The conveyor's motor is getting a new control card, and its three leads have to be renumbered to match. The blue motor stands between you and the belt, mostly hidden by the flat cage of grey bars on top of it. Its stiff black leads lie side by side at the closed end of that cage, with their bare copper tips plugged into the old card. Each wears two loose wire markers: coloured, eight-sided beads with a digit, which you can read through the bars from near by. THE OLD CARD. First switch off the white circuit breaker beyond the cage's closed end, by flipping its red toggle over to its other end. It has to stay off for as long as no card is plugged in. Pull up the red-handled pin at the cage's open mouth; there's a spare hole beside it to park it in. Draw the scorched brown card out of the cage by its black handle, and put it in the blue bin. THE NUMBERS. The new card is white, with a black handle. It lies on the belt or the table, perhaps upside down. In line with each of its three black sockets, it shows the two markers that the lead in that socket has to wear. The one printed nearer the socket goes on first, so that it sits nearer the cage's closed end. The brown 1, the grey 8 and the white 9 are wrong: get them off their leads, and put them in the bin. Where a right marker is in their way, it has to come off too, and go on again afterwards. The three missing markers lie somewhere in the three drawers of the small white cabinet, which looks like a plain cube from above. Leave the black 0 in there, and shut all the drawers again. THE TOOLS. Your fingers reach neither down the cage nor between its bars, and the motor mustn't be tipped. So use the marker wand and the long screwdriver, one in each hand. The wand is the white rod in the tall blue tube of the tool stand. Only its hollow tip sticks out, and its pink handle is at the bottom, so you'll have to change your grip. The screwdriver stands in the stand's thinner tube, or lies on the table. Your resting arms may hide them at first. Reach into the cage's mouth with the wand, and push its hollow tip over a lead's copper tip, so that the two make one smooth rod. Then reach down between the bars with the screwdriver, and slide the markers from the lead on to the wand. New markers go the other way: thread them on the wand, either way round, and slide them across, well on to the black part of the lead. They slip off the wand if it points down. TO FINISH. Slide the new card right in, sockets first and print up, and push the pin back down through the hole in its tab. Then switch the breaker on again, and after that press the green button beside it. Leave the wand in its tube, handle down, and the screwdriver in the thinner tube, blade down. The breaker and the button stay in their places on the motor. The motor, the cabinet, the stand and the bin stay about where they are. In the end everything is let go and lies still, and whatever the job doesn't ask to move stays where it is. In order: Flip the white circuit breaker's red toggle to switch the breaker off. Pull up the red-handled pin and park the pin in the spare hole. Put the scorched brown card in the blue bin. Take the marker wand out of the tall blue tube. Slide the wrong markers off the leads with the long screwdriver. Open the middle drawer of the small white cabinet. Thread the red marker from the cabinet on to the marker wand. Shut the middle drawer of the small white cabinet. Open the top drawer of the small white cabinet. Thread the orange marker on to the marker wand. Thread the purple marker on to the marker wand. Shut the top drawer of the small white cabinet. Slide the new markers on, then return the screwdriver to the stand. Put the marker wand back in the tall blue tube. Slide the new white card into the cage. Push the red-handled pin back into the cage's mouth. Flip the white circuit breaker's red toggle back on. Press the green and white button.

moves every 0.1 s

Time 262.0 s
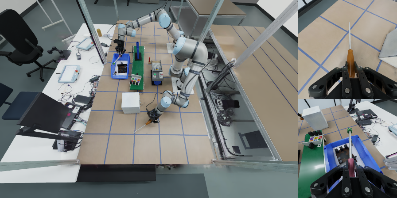C561 R421716518485581443406507534020 L513742323466591477443500583024

L503505499
L502503500
L501503500
L501502500
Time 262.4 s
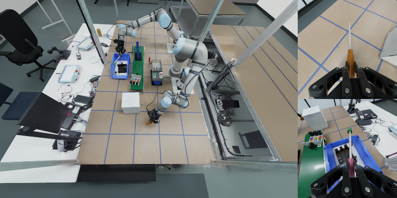C561 R421716518485581443406507534020 L514743323466591477444500583024

hold
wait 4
L499505500
L499510500
L499514500
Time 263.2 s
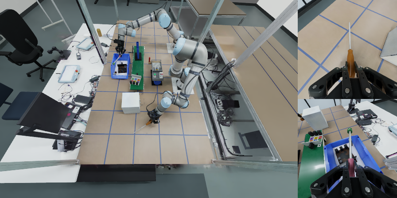C561 R421716518485581443406507534020 L514744323467591477444500583024

L499517500
L500519500
L500520500
L500520500
